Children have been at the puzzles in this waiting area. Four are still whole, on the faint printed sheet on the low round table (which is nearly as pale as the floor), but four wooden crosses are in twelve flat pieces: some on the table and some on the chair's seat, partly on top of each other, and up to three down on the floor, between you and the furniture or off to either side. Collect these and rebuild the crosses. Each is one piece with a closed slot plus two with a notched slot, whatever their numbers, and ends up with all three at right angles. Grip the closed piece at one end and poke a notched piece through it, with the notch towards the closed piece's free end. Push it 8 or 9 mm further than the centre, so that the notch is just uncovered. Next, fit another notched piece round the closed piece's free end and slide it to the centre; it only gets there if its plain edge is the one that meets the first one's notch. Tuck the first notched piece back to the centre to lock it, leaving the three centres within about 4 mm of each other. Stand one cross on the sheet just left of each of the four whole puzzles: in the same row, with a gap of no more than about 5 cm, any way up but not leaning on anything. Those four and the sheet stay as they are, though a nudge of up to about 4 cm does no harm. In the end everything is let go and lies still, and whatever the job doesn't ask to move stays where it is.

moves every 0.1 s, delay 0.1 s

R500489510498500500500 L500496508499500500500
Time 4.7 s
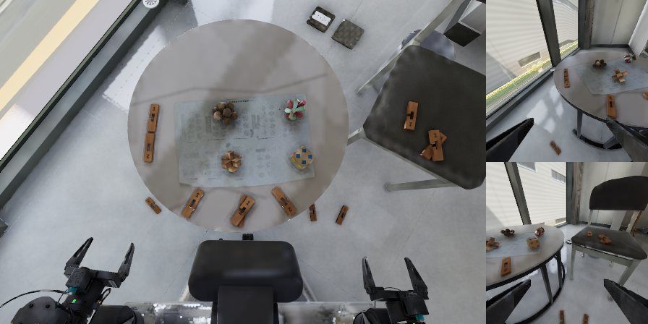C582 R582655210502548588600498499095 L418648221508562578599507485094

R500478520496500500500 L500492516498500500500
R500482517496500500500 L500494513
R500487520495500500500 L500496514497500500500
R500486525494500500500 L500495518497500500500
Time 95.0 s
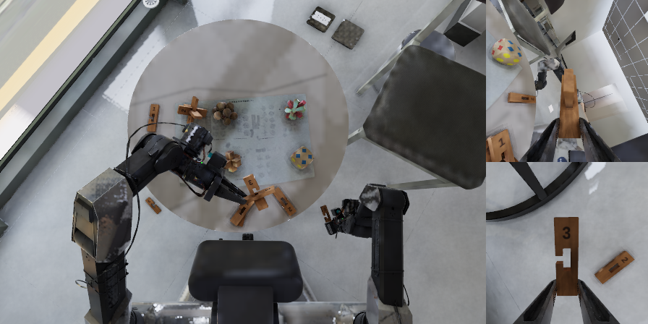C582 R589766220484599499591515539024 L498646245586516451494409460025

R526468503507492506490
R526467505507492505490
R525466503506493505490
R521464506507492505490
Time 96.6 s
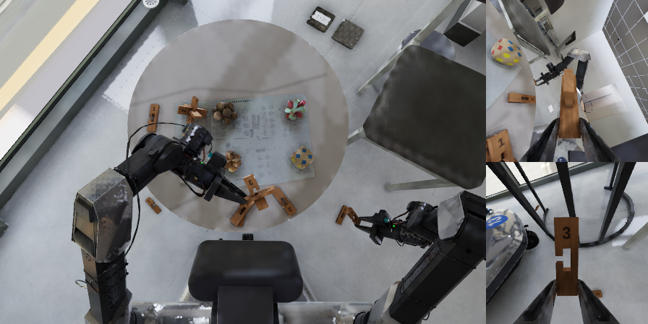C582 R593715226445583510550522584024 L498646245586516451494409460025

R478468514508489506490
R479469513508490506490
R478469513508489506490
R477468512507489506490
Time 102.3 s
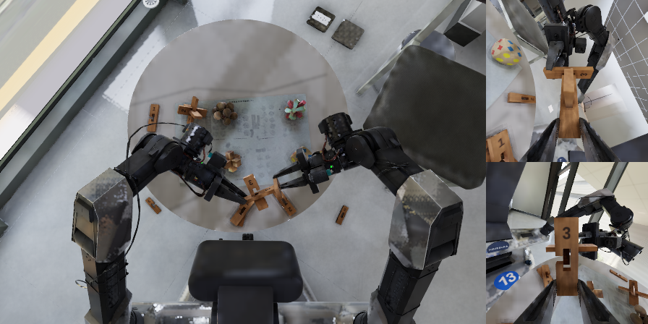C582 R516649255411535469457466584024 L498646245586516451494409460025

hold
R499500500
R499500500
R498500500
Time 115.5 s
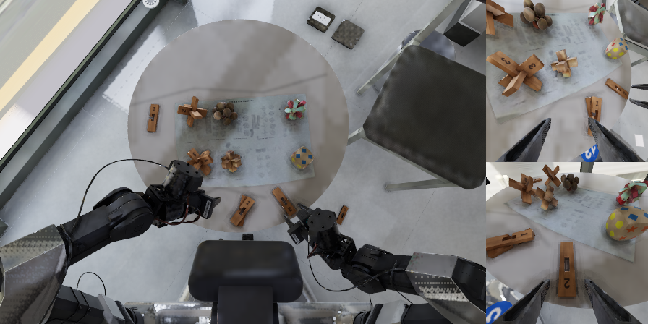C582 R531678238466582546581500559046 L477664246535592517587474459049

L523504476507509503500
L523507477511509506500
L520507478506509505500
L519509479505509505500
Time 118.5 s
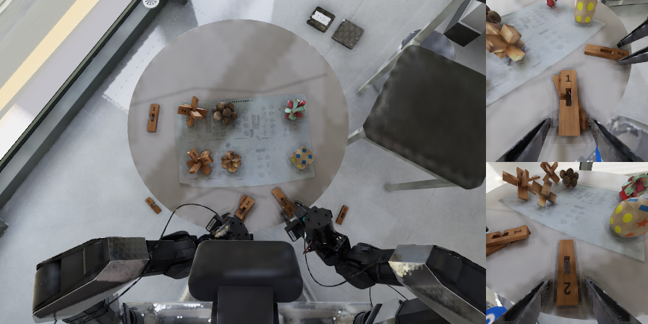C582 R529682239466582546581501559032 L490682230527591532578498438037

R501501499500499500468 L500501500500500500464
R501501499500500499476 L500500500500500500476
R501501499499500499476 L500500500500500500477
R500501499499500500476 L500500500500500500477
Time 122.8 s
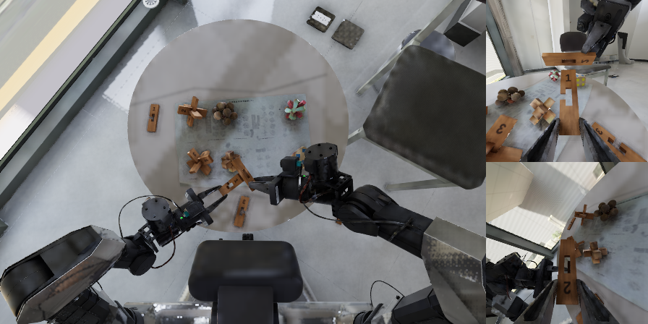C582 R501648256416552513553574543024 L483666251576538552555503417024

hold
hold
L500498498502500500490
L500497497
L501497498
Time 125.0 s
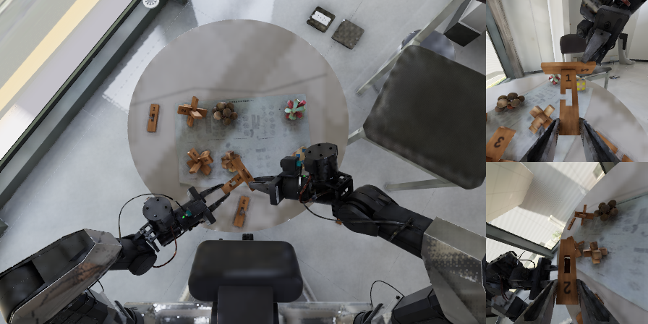C582 R501648256416552513553574543024 L485663252576538553555504417024

L501499501
hold
L501498501
L502498501
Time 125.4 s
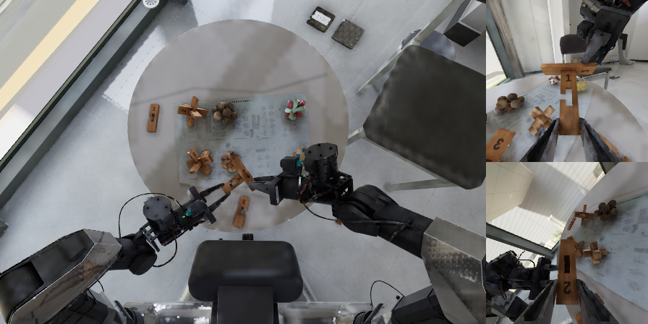C582 R501648256416552513553574543024 L486663253576538553555504417024

L502497501
L501498500
hold
hold
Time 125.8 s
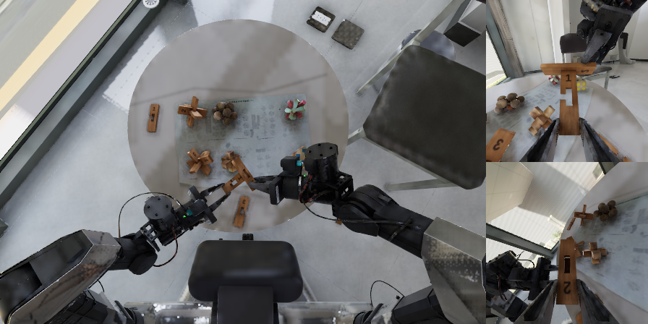C582 R502648256416552514553574543024 L486663253576538553556504417024

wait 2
L503496502
L506493504501500499490
L508491505
L509489505
L509490505
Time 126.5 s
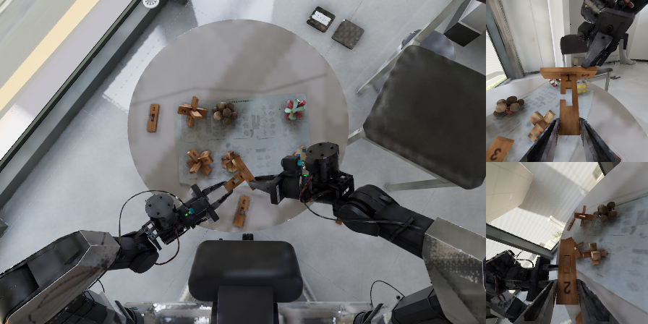C582 R502647257416552514553573543024 L488660255576538553556504417024

L509489505
L509490505
L508490505501499499490
L508490504
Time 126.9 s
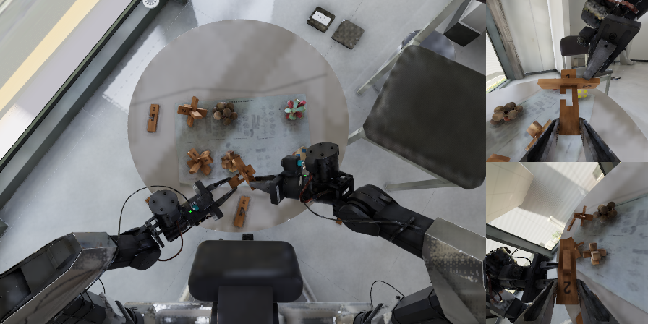C582 R502647257416552514553573543024 L491657257576537554556505417024

L509491504
L509490505
L509490505
L506494503
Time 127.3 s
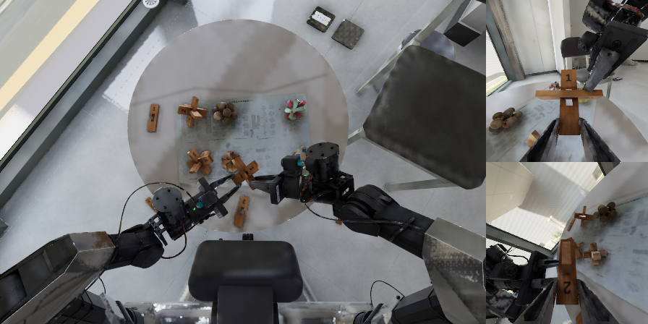C582 R502647257416552514553573543024 L494654258576537554557505418024

L503497501
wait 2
L501499500
L502498501
L501498501
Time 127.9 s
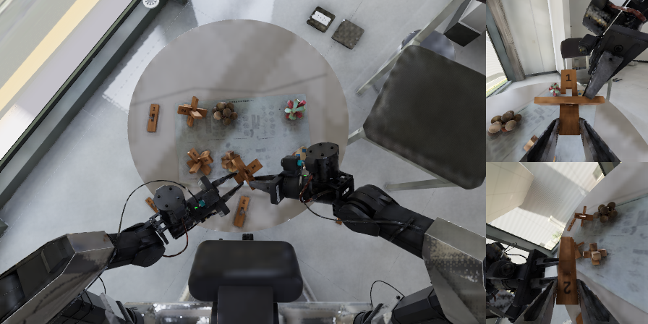C582 R502647257416552514553573543024 L494653259576537554556505418024

hold
hold
hold
L500499500500500500523
L500500500500500500523
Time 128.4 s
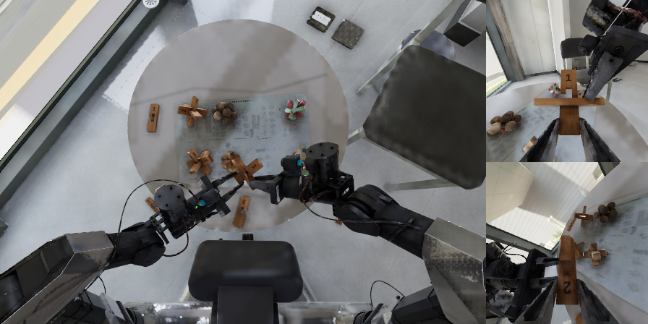C582 R502647257416552514553573543024 L495653259576537554556505418027

L500500500500500500519
hold
hold
hold
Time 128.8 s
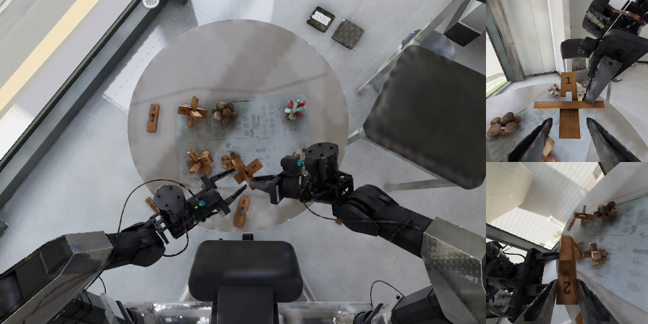C582 R502648257416552514553573543024 L495652259576536554556505418045

hold
L494498496
L488495491
L485494486497496502500
L485497482494493504500
R497498504508500498490 L492500479492492504500
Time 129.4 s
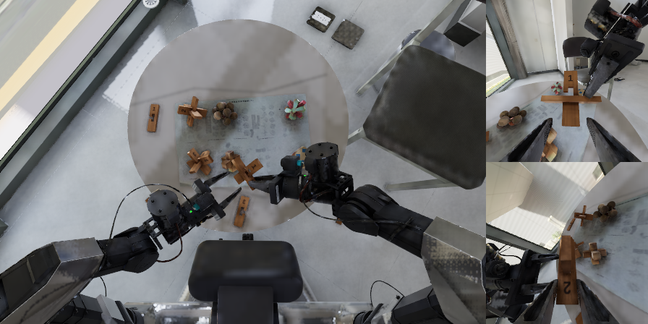C582 R502648257416552514553573543024 L490652255571541557561504421045

R493495507516499497490 L497503478491491505500
R490492507520499498490 L501507478490491505500
R491492507520499498490 L504509478490492505500
R491493506519499498490 L506511479490492506500
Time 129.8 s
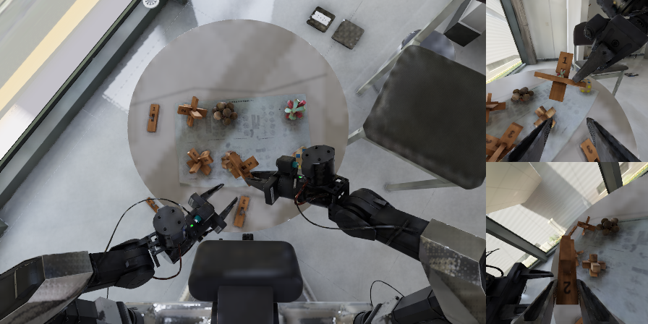C582 R499646260418551526555558560024 L488655248558554561573498432045

R492491507519499498490 L508513480490492506500
R491492506519499498490 L510514480490492506500
R491493507519499498490 L509515480490492507500
R491494507519499498490 L510515481490493507500
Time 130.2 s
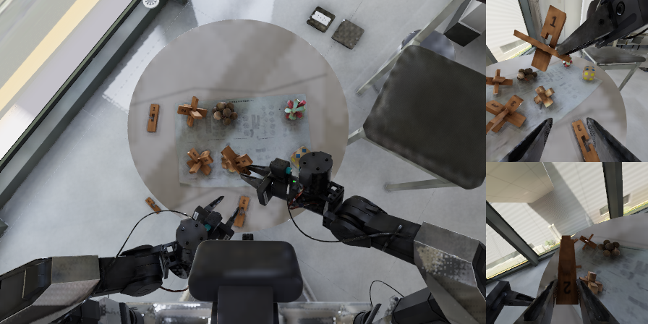C582 R496642263419545539556537574024 L488660241543568559583496444045

R491495507519499497490 L510516482489493506500
R491496506518499497490 L509517482489492507500
R490495506518499498490 L508517483490492508500
R490495507519499497490 L508518484490492508500
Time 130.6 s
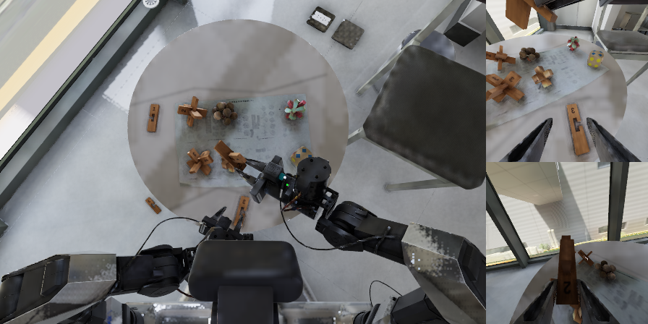C582 R493638267420535549556512582024 L490666235529579553590495457045

R490496507519499497490 L508519484490492508500
R491497506517499498490 L507520487491492508500
R492499505515500498490 L506519489492494507500
R494500504511500498490 L504516492494496506500
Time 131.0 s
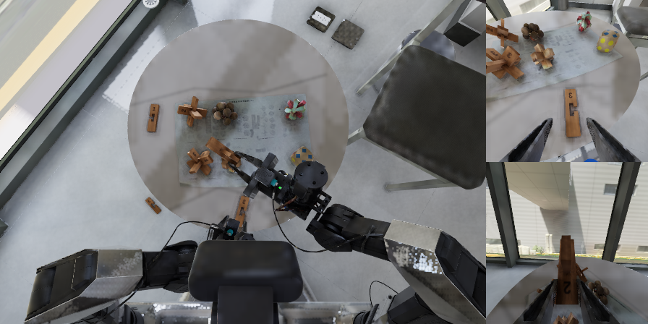C582 R490636270421525556555489582024 L492672230516588545595498470045

R495500503508499498490 L503514496496498504500
R496500503507500498490 L502512498
R497499503507500499490 L500511499
R497499502506500499490 L499510500
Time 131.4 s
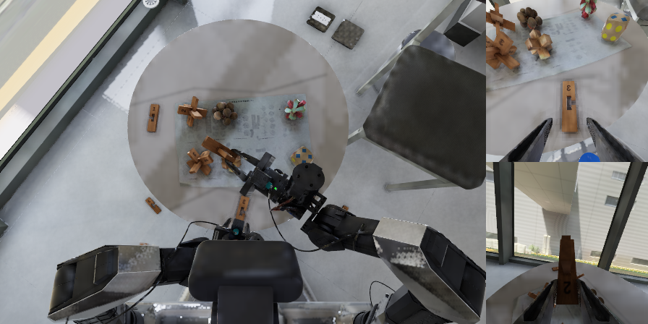C582 R488635271422520559555478581024 L493675230513589543596499472045

R497500502506500499490 L498510499
R497500502506500499490 L499511499
R497501501503500499490 L499508499
R498502500 L499505499
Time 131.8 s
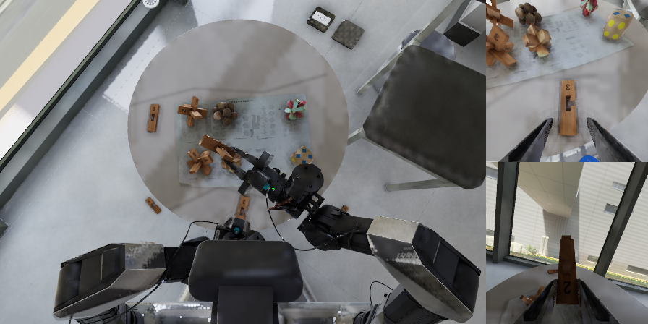C582 R487635272422517560555472579024 L493678230513589543596499472045

L499503499
L499503500
L499502500
L498502499
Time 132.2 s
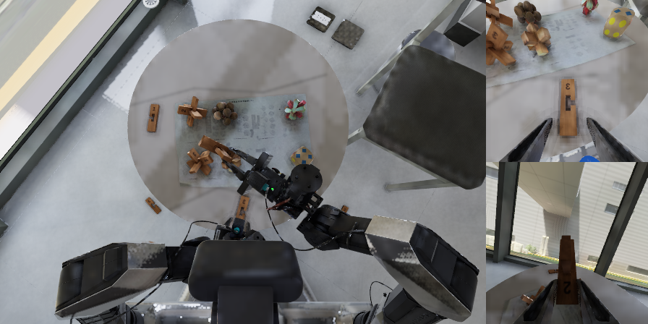C582 R487635272422517560554472579024 L493678230513589543596500472045

L499502499
hold
hold
hold
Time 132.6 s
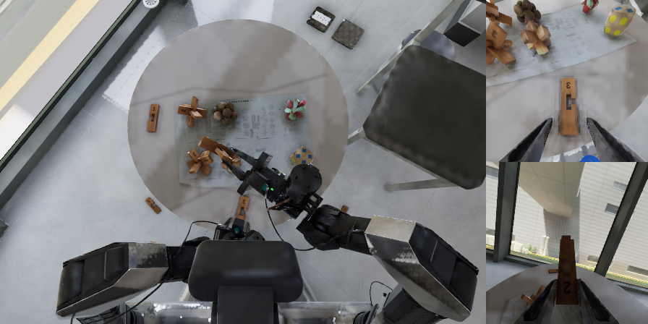C582 R487635272422517560554472579024 L493679229512590543596500472045

hold
L500504499
L499507498499500500500
L498509497
L499506499
L499506499
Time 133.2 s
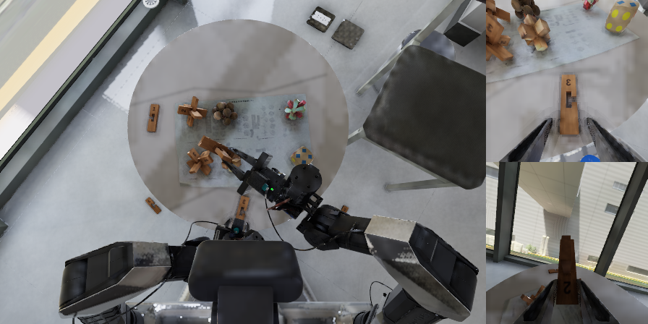C582 R487635272422517560554472579024 L492681229512590542596500472045

L500507500
L499509499
L500507499
L500504499499500501460
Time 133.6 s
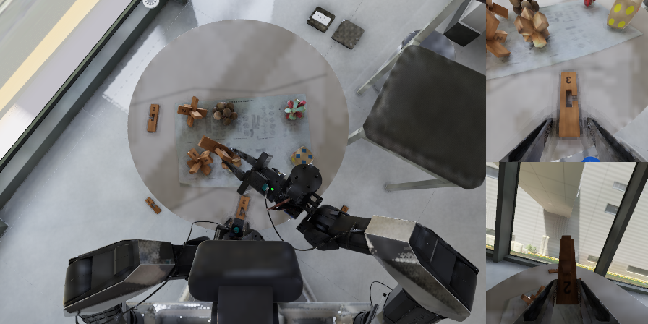C582 R487635272422517560554472579024 L492684229512590542596500472045

L500501500499500501460
L500500500500500500468
L500500500500500500476
L500500501500499500476
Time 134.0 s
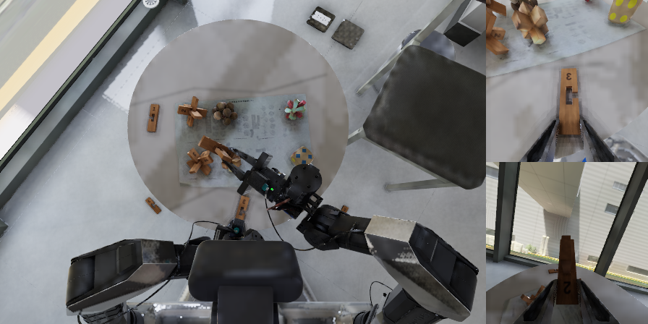C582 R487635272422517560554472579024 L492684228512590541596500471024

L500500501500499500476
hold
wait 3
R499500502505499499490 L500490500
R499500504510498497490 L500479500
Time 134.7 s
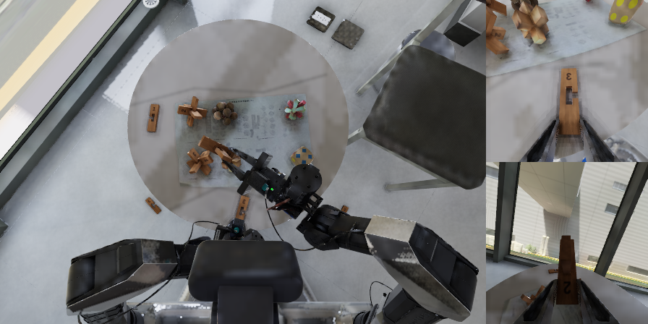C582 R487634272421516560554469579024 L492684228510591541596502472024

R498503505511498496490 L499473503497494494490
R498504505511499496490 L500470506495487488490
R498504505511499496490 L496471510494484487490
R498504505511499496490 L495472512494484487490
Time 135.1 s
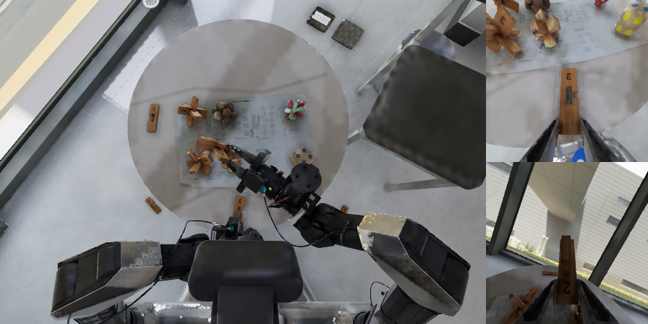C582 R486634274421510560550453573024 L491676228513593535599491486024

R499504505511499496490 L493473513494484488490
R498504505511498496490 L492474514493484488490
R498504505511498496490 L491475514493485487490
R498504506511499496490 L490475515494484487490
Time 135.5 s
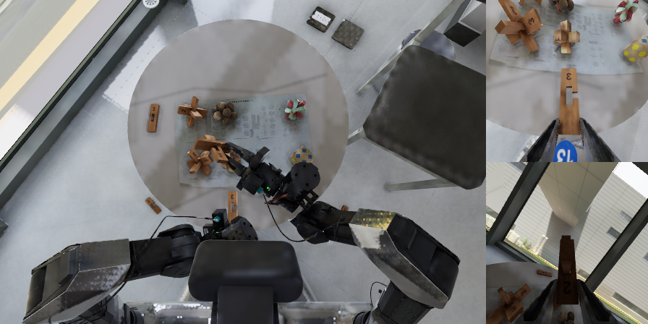C582 R485635275419505559544439566024 L488668232520594528597476509024

R499503506511499497490 L489475516494483488490
R498502506511499497490 L490475516494484488490
R498503506511499496490 L489476515494484488490
R498503506512499496490 L489476515494484488490
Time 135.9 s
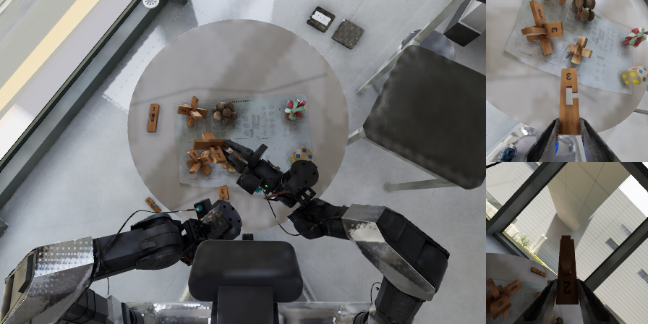C582 R484635277418500558539426555024 L485661237528593523588465533024

R499503506512499496490 L489476516494484488490
R498503506511498497490 L488477516494483488490
R498503506511498497490 L487477516494483489490
R499503507511499496490 L487477516494484489490
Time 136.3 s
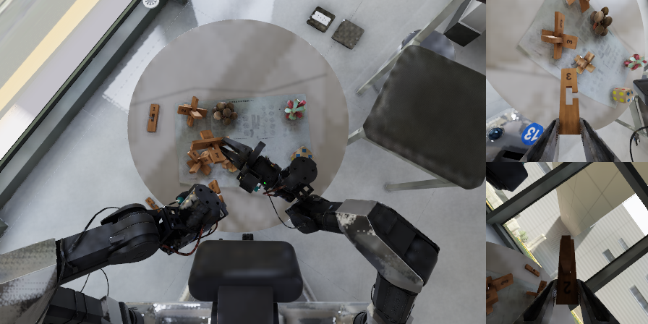C582 R483636279417494555534416542024 L481654241537591520572459556024

R499503506511499496490 L488477516494484488490
R499502506511499496490 L487479516494484488490
R499502506511499497490 L487479516494484489490
R498502506512499497490 L486479517494483489490
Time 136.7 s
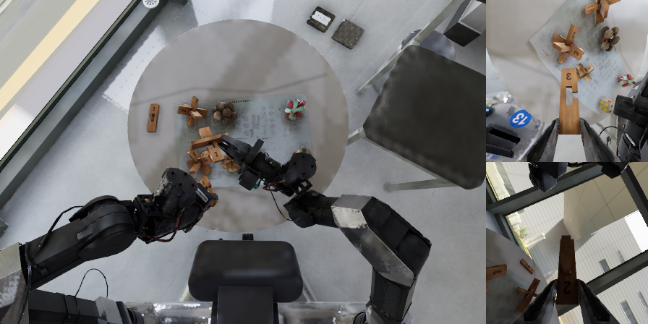C582 R483636280415490552528408529024 L478647246546587519552457574024

R498503506512499496490 L487479517494484489490
R498504506511499496490 L486480517495484489490
R499503507511499496490 L485480517495483489490
R499503507511498496490 L485480517494483489490
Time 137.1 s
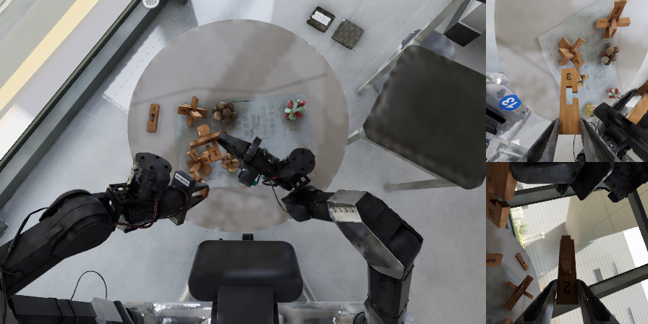C582 R482637282414486548522403512024 L474641252554582520527461588024

R500502505506499498490 L485480517494484489490
R500502503 L485482517494484490490
L484483518494484490490
L484483518495484489490
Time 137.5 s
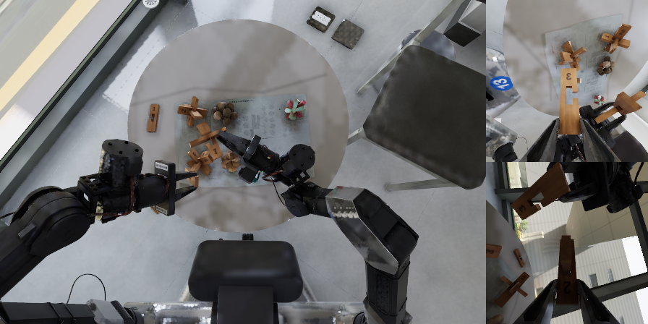C582 R482637283413485547520402507024 L470634258561576523502469595024

L484484518495483490490
L484483518495483490490
L486483519495484490490
L486483520495484490490
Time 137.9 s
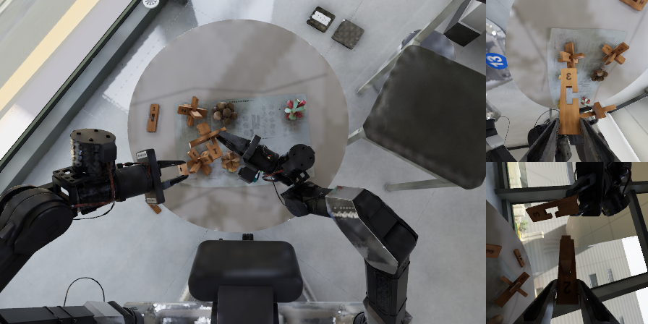C582 R482637283413485547521402507024 L465629264565570530476482595024

L490485520495485490490
L493488518496488492490
L496492515497491494490
L501497511498494496490
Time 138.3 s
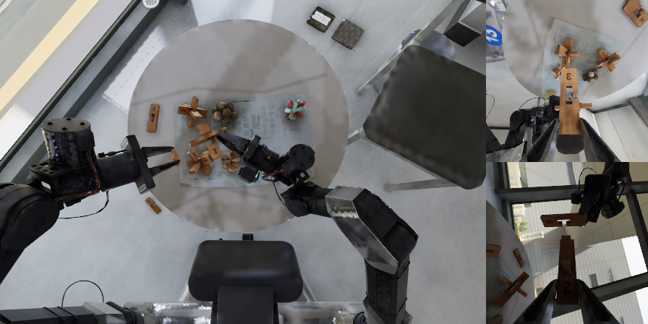C582 R482637284413485547521402507024 L462624271567565536458493590024

L505499508500497498490
L507500506
L508499505500500499490
L508499505
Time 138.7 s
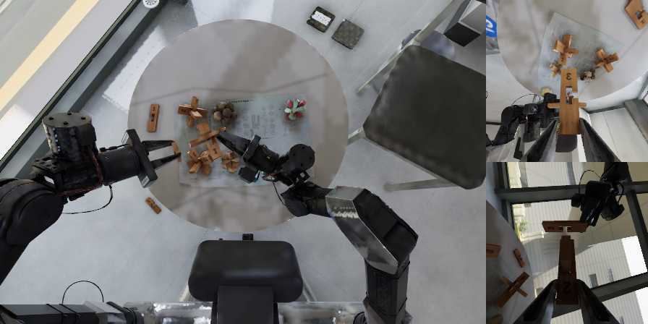C582 R482637284413485547521402507024 L463625273567564538455494589024

L508500505500499499490
L507500504
L505499502
L503498501
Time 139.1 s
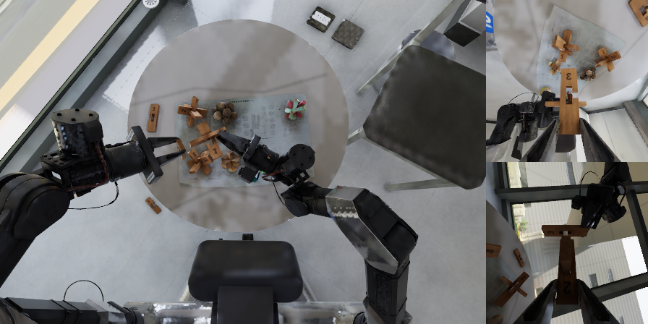C582 R482637284413485547521402507024 L465625275566564538454495588024

L501498500
L501497500
L501497500
L501497500
L501498500
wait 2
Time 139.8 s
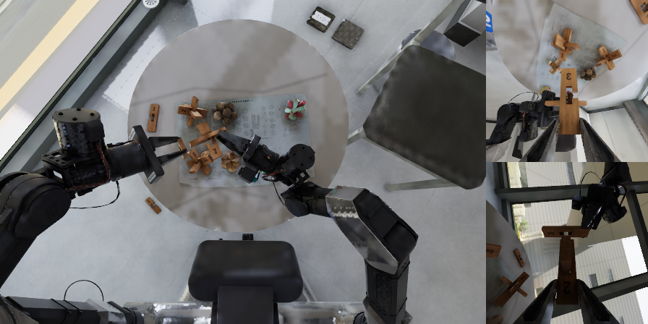C582 R482637284413485547521402507024 L465625275567564538454495589024

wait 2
L501500501
L501499502
L503500503
L505501504
L505503503
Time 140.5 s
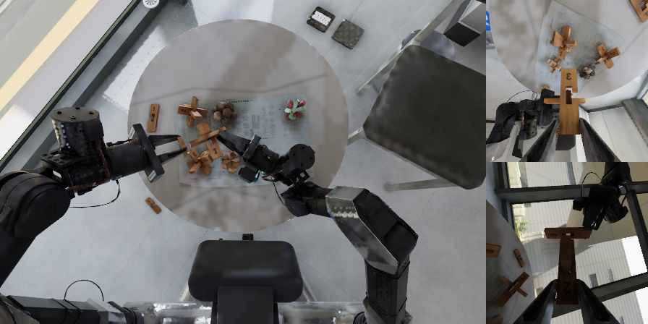C582 R482637284413485547521402507024 L466624276567563539453494588024

L503502501
L502501501
hold
hold
